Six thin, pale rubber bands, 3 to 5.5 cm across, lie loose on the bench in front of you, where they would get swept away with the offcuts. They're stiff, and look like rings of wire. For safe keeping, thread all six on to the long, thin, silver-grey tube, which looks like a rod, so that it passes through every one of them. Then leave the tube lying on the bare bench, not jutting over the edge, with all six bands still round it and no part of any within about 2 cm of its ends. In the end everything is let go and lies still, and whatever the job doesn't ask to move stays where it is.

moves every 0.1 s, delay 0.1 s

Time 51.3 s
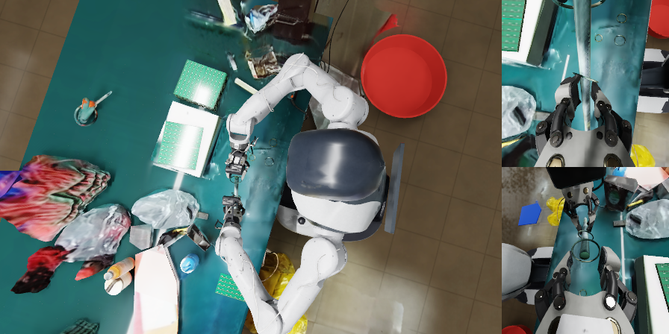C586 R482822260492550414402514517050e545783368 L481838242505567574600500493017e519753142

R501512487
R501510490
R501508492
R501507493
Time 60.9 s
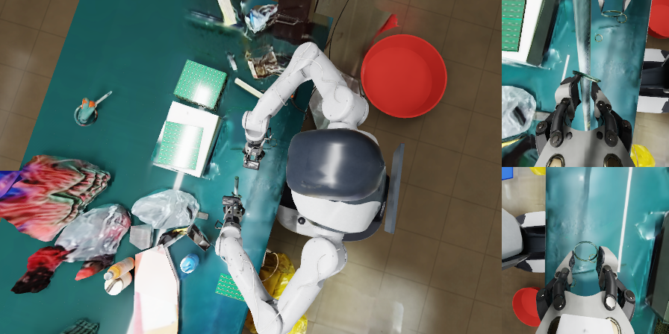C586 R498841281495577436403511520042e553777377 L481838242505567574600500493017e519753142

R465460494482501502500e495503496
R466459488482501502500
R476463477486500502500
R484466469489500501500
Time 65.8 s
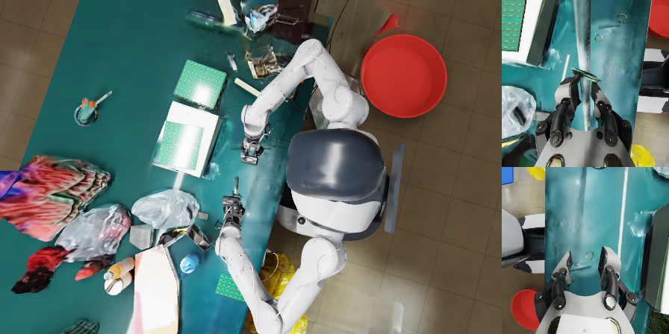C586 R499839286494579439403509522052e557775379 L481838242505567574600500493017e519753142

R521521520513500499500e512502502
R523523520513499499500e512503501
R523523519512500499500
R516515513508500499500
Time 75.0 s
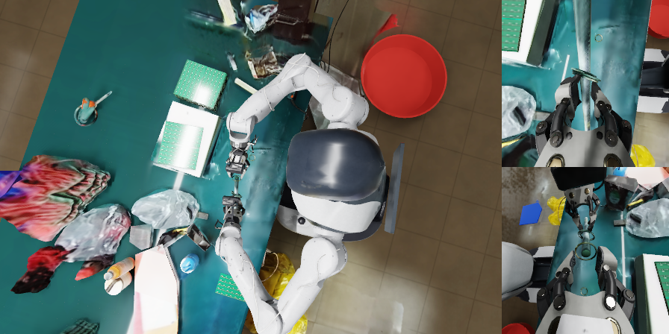C586 R482820262492551414403514517039e546784368 L481838242505567574600500493017e519753142

R501511487
R501509490
R501507492
R501506493
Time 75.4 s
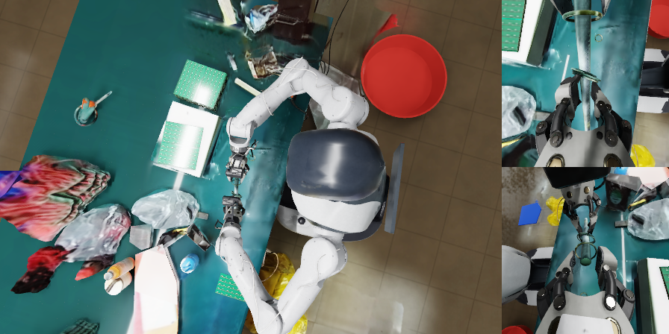C586 R482823258492551414403514517039e545787365 L481838242505567574600500493017e519753142

R500506494
R500506494
R501506494
R501506495
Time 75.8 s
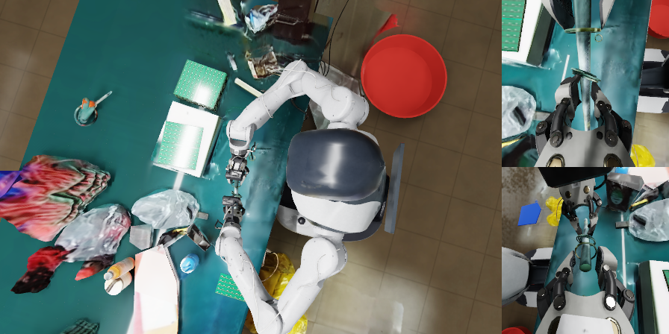C586 R482825255492551414403514517039e544788363 L481838242505567574600500493017e519753142

R501504497500500500514
R501502499500500500509
R501502500500500500505
hold
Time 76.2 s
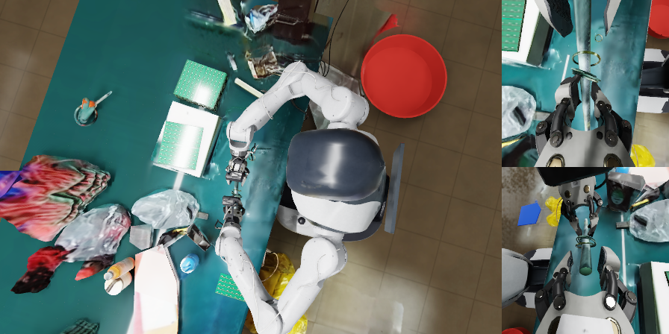C586 R482826254492550414403514517049e544788363 L481838242505567574600500493017e519753142

R501502500
hold
hold
hold
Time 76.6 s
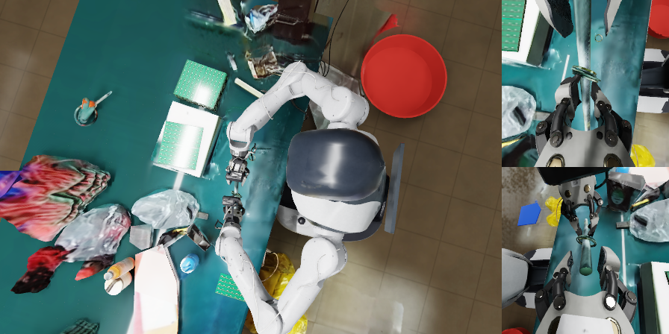C586 R482826254492550414403514517049e545788363 L481838242505567574600500493017e519753142

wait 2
R501498511
R502496522
R501497534501500500500
R502499538503500500500
R502500538504501500500
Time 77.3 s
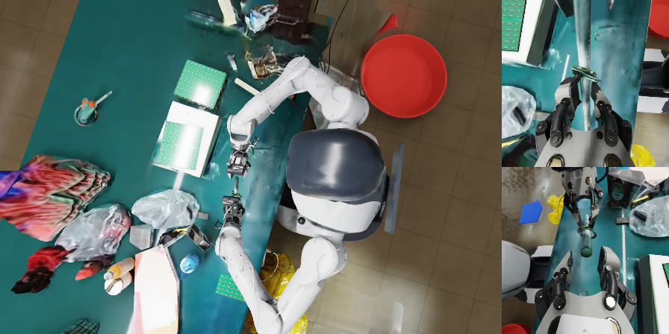C586 R483825263494551414402515516049e547785368 L481838242505567574600500493017e519753142

R503505537507501500500
R505511537510501499500
R507513537511501499500
R504507523507500500500
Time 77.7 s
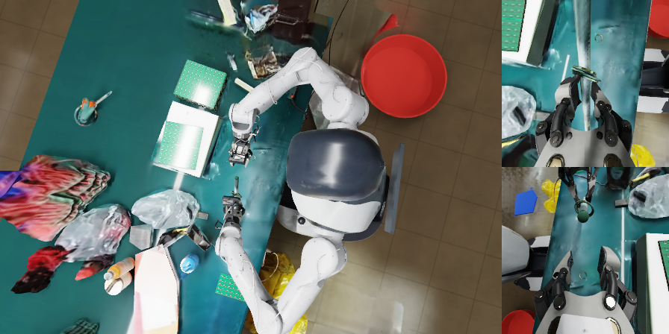C586 R485829277494560420403514518049e552781374 L481838242505567574600500493017e519753142

R505509522508500500500
R507514528511500500500
R508517534513500500500
R504509522508500500500
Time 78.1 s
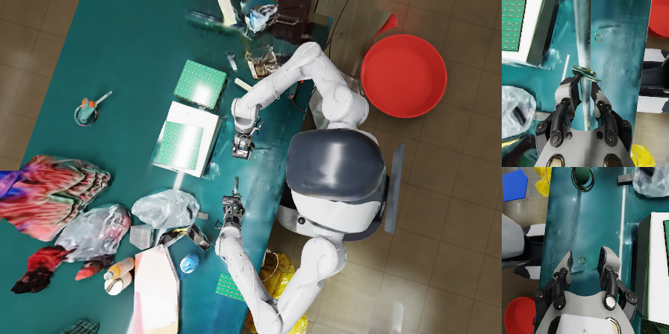C586 R488834287494570429403512519049e555777378 L481838242505567574600500493017e519753142

R504510521508501500500
R507514527511501499500
R509518533513500499500
R505510522508500500500
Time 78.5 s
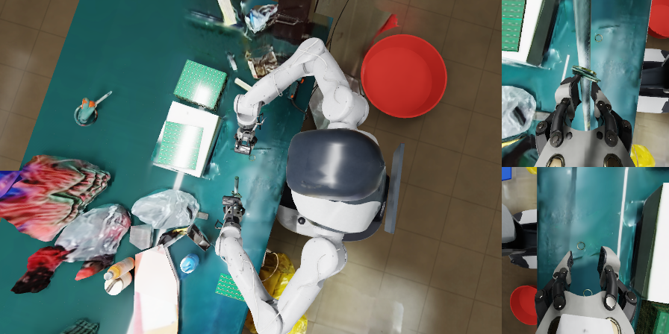C586 R491839297495579439403510521049e557774380 L481838242505567574600500493017e519753142

R505511521507500500500
R507516527510500500500
R510521533512500499500
R507513521507501499500
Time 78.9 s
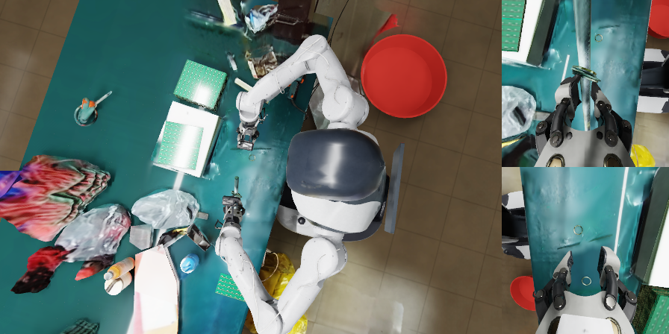C586 R493845307495586450403507522049e559772382 L481838242505567574600500493017e519753142

R506513520506501499500
R507518526509500499500
R510522531511500499500
R507514520506500499500
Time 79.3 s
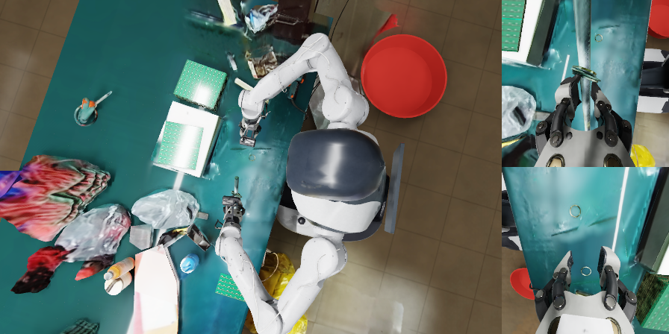C586 R495852316495592460403505523049e561771383 L481838242505567574600500493017e519753142

R506515520506501499500
R506520526508501500500
R510524530509501499500
R507515520505501499500
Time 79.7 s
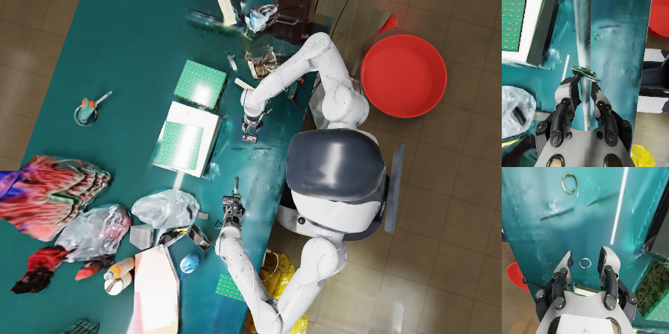C586 R498859326495595470403503523049e563771384 L481838242505567574600500493017e519753142

R506514518505500499500
R506516521506500500500
R508517521506500499500
R506514518505501499500
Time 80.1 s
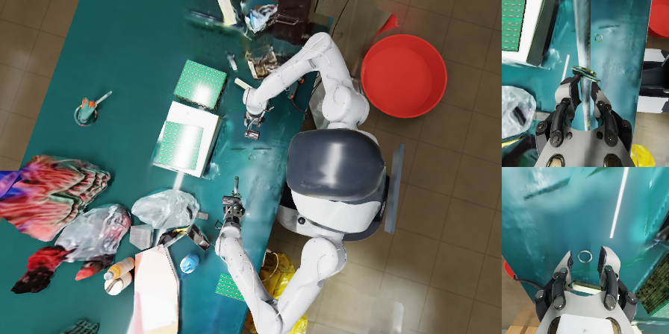C586 R500866333496597477403501523049e564771384 L481838242505567574600500493017e519753142

R504509513504501499500
R503507510503501500500
R502507509503500500500
R503506508
